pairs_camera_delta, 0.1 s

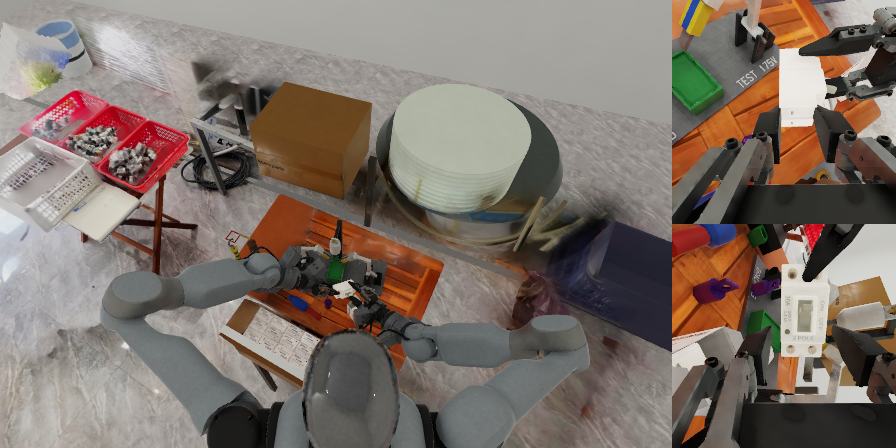R 47 216 1311, -63 -41 66, 2 -86 -52, 54. L -3 215 1295, 70 30 65, 48 47 -74, 29. Camera 1338, -2 -57 -82

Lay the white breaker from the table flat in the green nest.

R: position x=+10 y=+8 z=-10 rotation rx=-0.2 ry=+0.0 rz=-0.1 grip=+1 | L: rotation rx=-0.1 ry=+0.0 rz=+0.0 grip=-29
